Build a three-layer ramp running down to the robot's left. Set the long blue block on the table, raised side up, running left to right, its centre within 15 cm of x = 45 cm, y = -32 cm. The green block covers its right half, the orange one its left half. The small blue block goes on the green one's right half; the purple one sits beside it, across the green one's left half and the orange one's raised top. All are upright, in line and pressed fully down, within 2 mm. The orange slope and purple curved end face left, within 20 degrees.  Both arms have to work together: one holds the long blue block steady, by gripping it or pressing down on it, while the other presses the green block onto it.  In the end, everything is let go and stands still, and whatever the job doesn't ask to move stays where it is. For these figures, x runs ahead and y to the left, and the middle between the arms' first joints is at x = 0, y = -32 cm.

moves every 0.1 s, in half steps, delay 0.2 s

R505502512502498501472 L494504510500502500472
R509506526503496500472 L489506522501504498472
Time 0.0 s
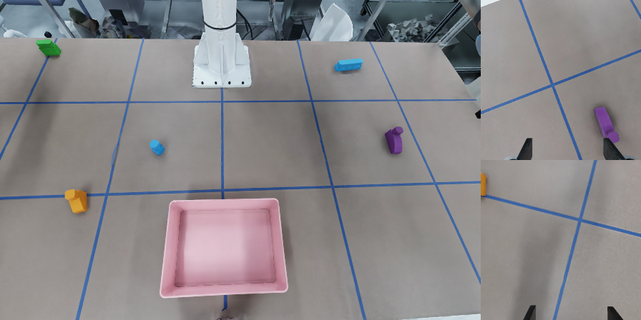C565 R293630334500600496404499471087 L691619336499599484405504532087

R524514565506486502472 L471516556504508498472
R538520600510476503490 L456522586507514498490
R556530644518460507488 L434534627512524495482
R568536679525446511500 L418542659516532493500
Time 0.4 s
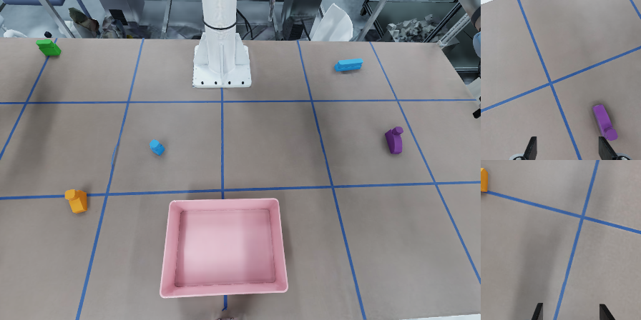C565 R295631337499600498405499469066 L690620338499599485406504534070

R576540704530432517500 L406548682521540491500
R580542718534422521500 L400550695525546489500
R579540716533416526500 L396552703526552488500
R577538712532414527500 L396552706527556484500
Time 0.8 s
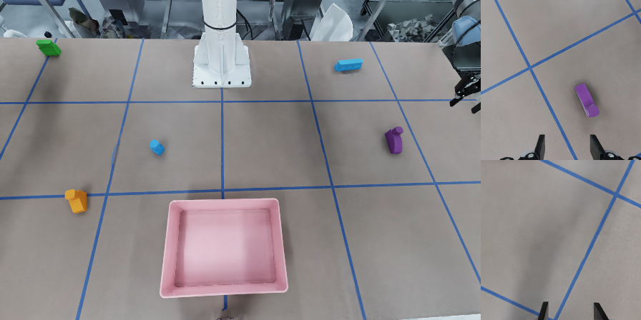C565 R302636357495600506413499450060 L680625356500600491411504545060

R570534696528418529500 L396550706527560481500
R564530681524424528500 L396550706527562478500
R559528663519432527500 L402546695524560478500
R555524649516438524500 L407544684524556478500
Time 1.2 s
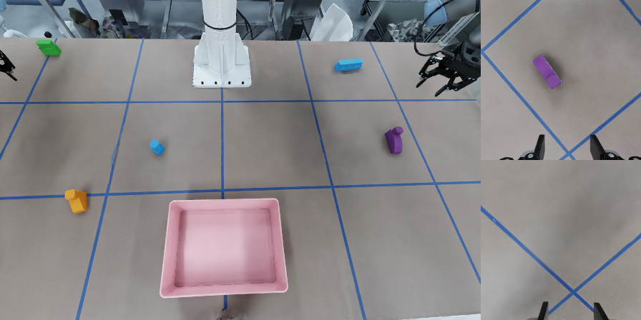C565 R312641383479597516436499423060 L668633380506600502424503564060

R549522636513444522500 L414538669520552480500
R543522628512450520500 L420536655517548480500
R536520625509454521500 L427534645514544480500
R530520622507458519500 L430532638513542482500
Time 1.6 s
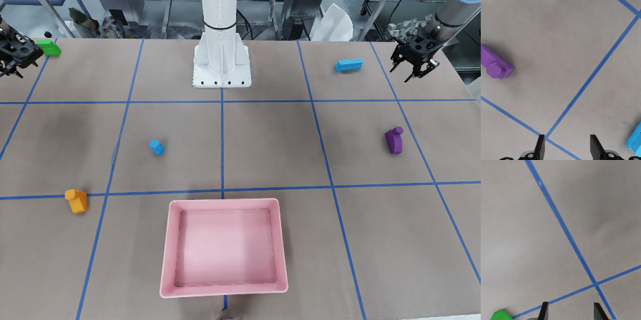C565 R318645402464592515459499409060 L656639403516598509441502581060

R520520622504462517500 L431532633511540483500
R511520623503464515500 L434530630509538484500
R500518623502468513500 L431534633509536484500
R490518626502470513500 L429538636507536482500
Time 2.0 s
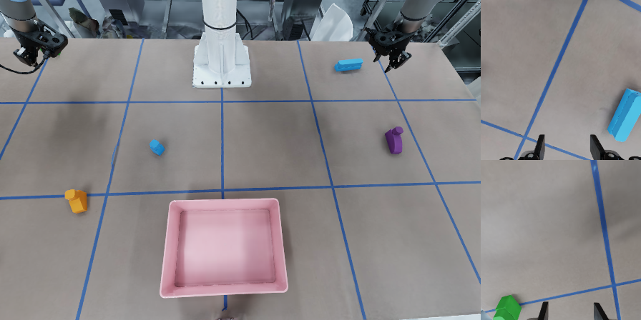C565 R322648417454588511476500403060 L648643420526596511457501590060

R478516625502480507500 L428548641507534482500
R466516626502486504500 L427556645506534484500
R453514623502492501500 L431560633504528485500
R442514618 L437560620503524490500
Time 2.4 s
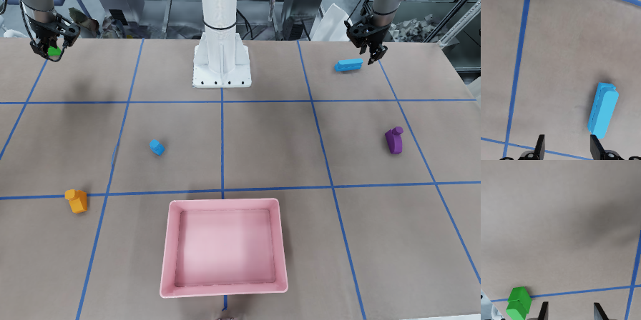C565 R321650432448585506488500401060 L639648437535593510471501596060

R431516615 L452550593502518491500
R425516612 L463540571502512494500
R419520604 L478528544501508496500
R414522595 L488518527
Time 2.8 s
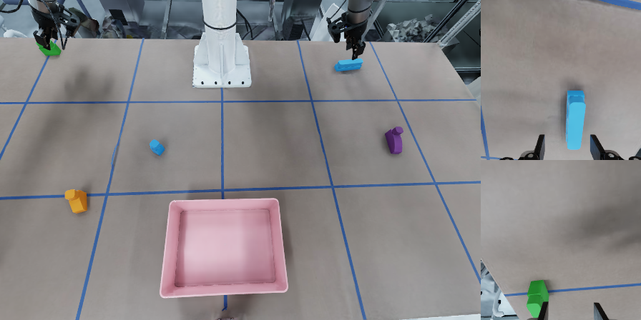C565 R314652447447585505490500400060 L632655451541591508481500598060

R416522578 L494510513
R421522562 L496504507
R435518542 L497502503
R450516528
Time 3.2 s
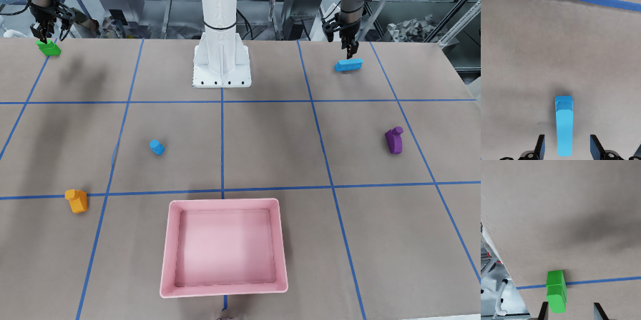C565 R304654459447585505491500400060 L630658455542590507484500599060

R467510517
R481506510
R490504505
R496502502
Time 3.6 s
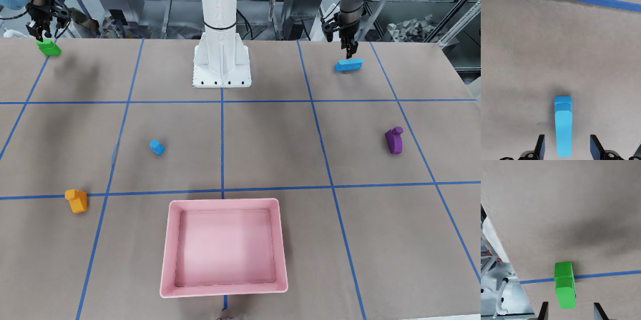C565 R298656463448585505491500400060 L629658456542590507484500599060

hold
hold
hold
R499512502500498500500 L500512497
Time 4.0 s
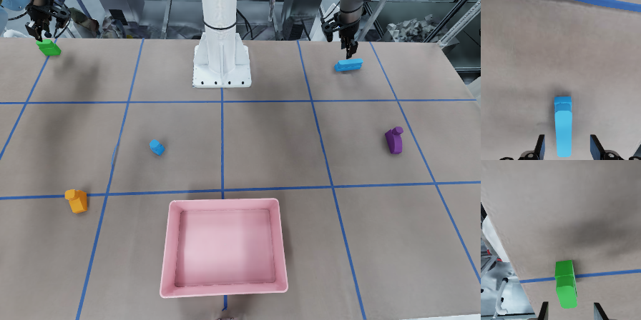C565 R297657463448585505491500400060 L629658456542590507484500599060

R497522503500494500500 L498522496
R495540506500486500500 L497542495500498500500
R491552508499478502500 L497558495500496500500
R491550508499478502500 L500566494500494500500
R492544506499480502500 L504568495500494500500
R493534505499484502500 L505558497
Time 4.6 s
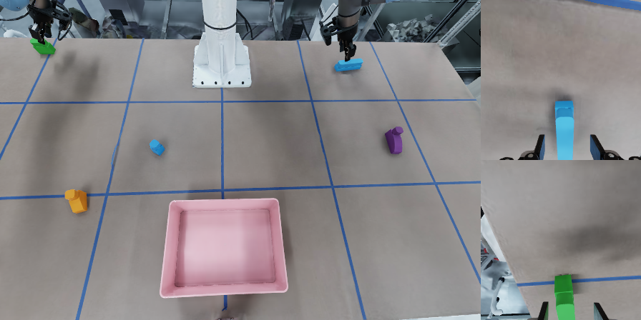C565 R296661464448585502496500400060 L629662455542590507483500599060

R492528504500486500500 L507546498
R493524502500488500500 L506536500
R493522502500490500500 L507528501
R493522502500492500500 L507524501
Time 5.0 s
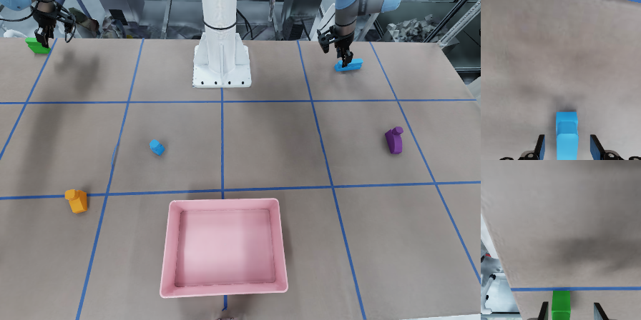C565 R295665464447585498503500400060 L630669455542590508481500598060

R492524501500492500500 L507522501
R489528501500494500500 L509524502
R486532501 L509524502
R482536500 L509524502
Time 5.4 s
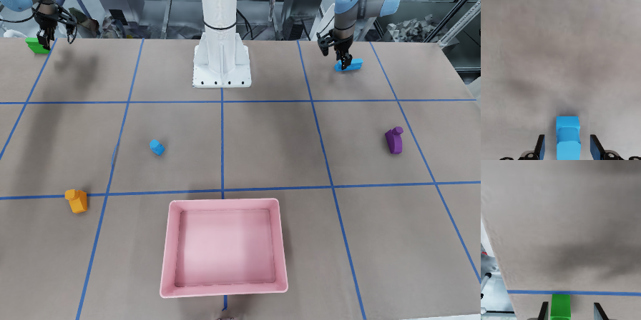C565 R294668464447585496507500400060 L631672455542590508481500598060

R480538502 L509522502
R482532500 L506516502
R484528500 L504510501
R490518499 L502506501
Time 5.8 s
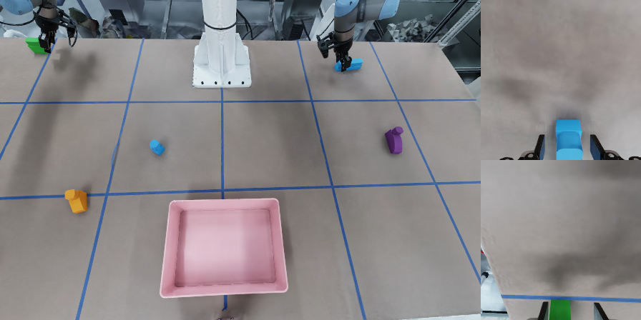C565 R292672464448585495509500400060 L632675455542590508481500598060

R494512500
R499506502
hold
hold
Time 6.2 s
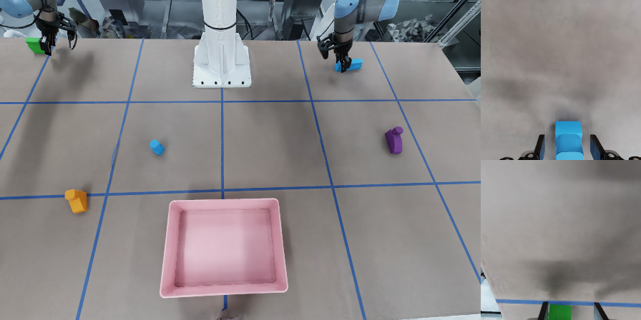C565 R291675464448585495509500400060 L632676455542590508481500598060

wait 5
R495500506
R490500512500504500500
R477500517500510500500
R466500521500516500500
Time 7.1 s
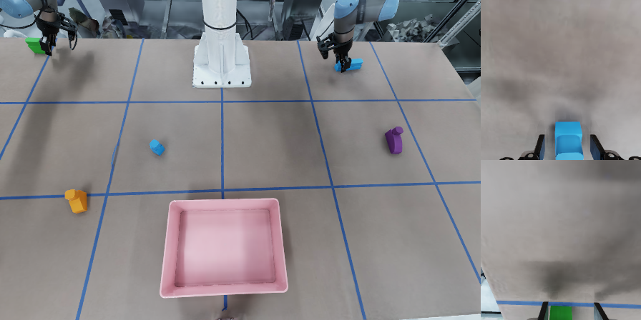C565 R291675465448585495508500400060 L632676455542590508481500598060

R456500518500516500500
R447500510500516500500
R444500505500510500500
R442500500500506500500
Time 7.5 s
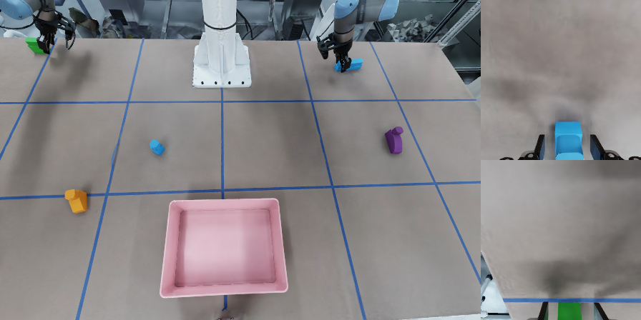C565 R287675467447585498503500400060 L632676455542590508481500598060

R452500498
R460500498
R474500496
R484502497
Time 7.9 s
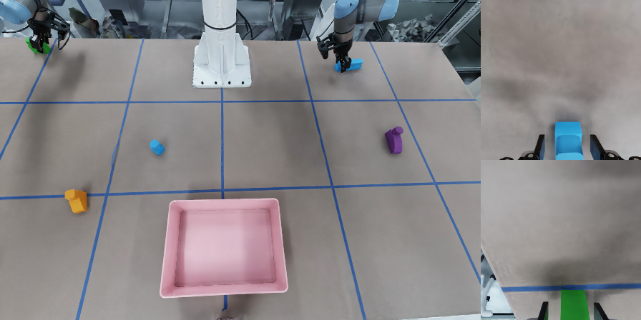C565 R280675468447585500500500400060 L632676455542590508481500598060

R493502496
R495502496
R498502496
hold
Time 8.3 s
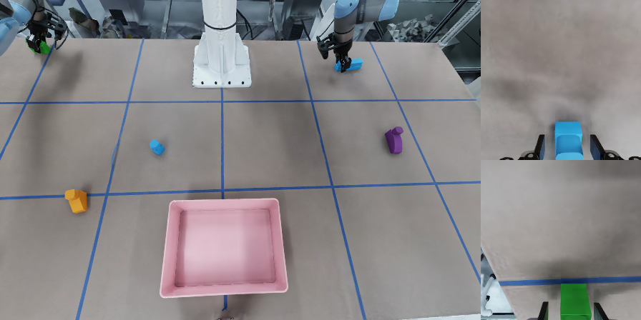C565 R278675468447585500499500400060 L632676455542590508481500598060

hold
hold
hold
hold
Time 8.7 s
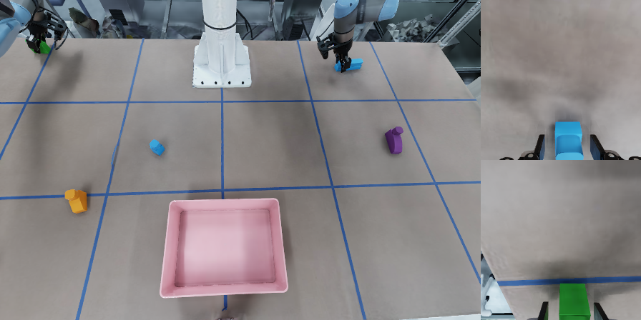C565 R278675468447585500499500400060 L632676455542590508481500598060

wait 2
R499498502500500500460 L500500500500500500460
R499498502500500500460 L500498500500500500460
R499498502500500500460 L500498500500500500460
hold
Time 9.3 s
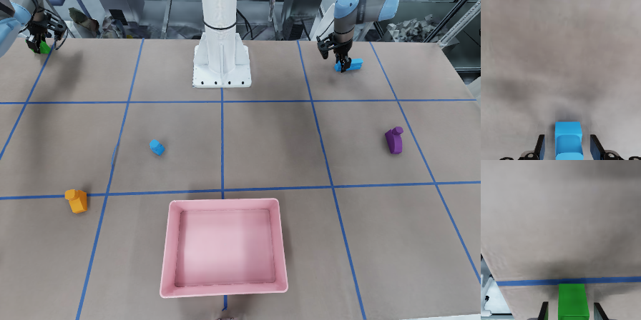C565 R278675467447585500500500400060 L632676455542590508481500598060

R502498501500500500460 L501498498500500500460
R502498501500500500469 L500498500500500500464
R511490499500500500469 L500486500500500500468
R518480497500500500469 L500472500500500500468
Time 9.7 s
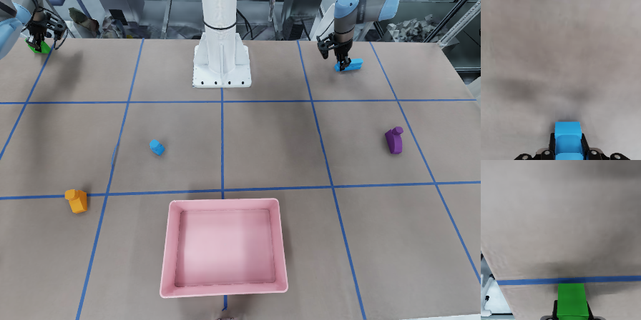C565 R278675468447585500500500400031 L632676455542590508481500598031

R544452495 L500432500500500500468
R567426492 L498396499
R604396483 L482370484500488500490
R633376474 L463356469500478500490
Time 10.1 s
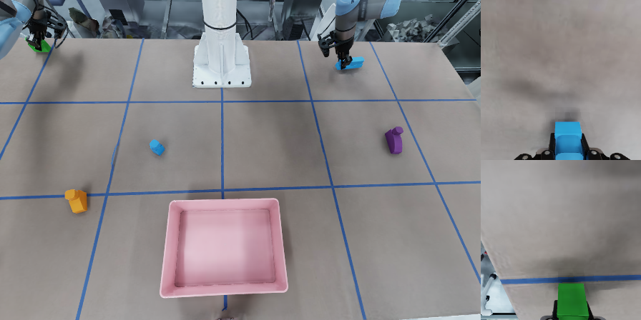C565 R280672467447585500500500400031 L632672455542590508481500598031

R649384461500510500490 L424382438500458500490
R655400448500518500490 L392412411500444500490
R643428443500524500490 L359448385500426500490
R631452438500530500490 L333472366500412503490
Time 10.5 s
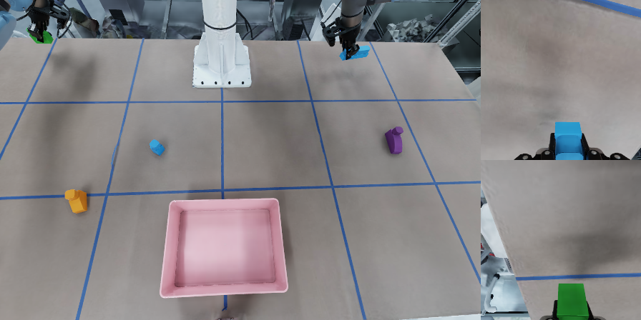C565 R294659465447585501498500400031 L628657452542590511473500596031

R617472439500532500490 L318486353500398503490
R607486439500534500490 L308494343500386503490
R603494441501536498490 L307498338499378502490
R601500439501538498490 L305498337499372502490
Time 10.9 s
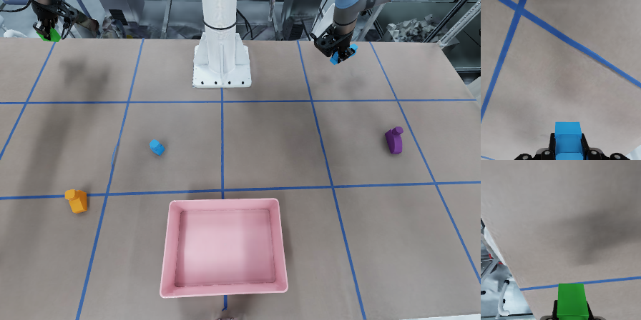C565 R310652457447585506487499401031 L610653438535590525442500581031

R604502436501542498490 L308498340500370500490
R607502433501544498490 L311498342500368500490
R616504428501550498490 L316498343502368501490
R623504423500554497490 L319498346502368501490
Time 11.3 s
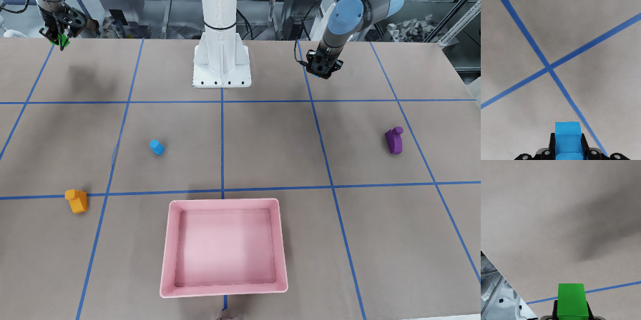C565 R322652450449585515472499404031 L587653419518590539409500541031

R636504414500564497490 L319500346502368501490
R650504404500572497490 L320500347502368501490
R668504391500586497490 L319500346502366501490
R685502381500598497490 L317500345502366501490
